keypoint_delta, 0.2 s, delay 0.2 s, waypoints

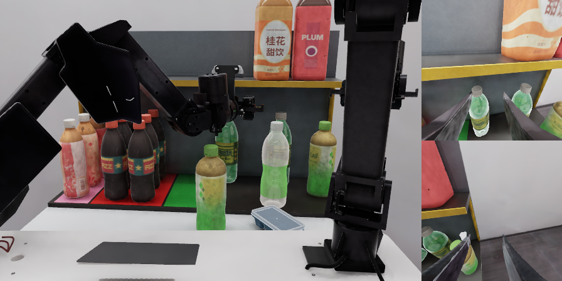R 368 119 821, 28 20 94, 96 0 -29, 54. L 62 147 904, 29 -2 96, 96 1 -29, 54. Camera 404, 0 27 96, 100 0 0

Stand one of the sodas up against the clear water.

R500500500494500501503500500 L475539539500464497491464497
